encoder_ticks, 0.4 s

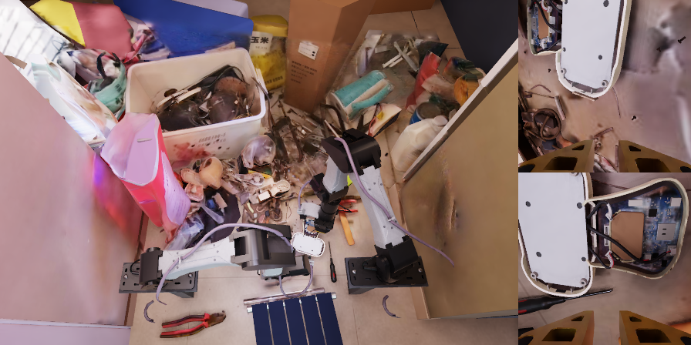R joints 23 154 54 0 -7 -49, 211 -197 108, -20 7 -98, 92 -32 -21, 13. L joints -85 161 65 27 -26 25, 112 -67 110, 47 -29 -83, -83 17 -53, 13. Camera -145 20 1258, 46 1 -89, -2 -100 -2
2305,3798,2667,2051,1963,1489,13,1086,3879,2787,2355,1754,2329,13

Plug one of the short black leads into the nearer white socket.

2311,3817,2683,2060,1953,1479,13,1085,3901,2817,2361,1765,2350,13
